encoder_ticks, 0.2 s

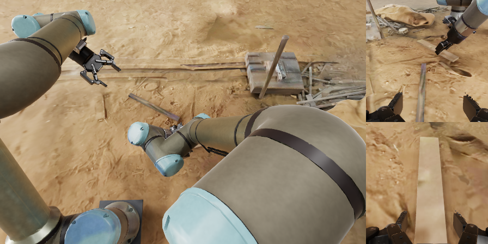R joints 128 -66 128 -137 -121 299, 308 -12 16, 13 -54 -83, -97 -24 1, 70. L joints 100 -51 76 -72 -131 327, 556 302 169, -40 -73 -55, -87 49 -1, 87. Camera 72 23 809, 40 -2 -92, -2 -100 1
3506,1296,3505,488,677,5445,70,3184,1472,2911,1228,554,5766,87

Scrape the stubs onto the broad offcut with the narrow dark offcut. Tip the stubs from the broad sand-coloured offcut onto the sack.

3504,1267,3499,522,676,5443,70,3184,1472,2911,1228,554,5766,88
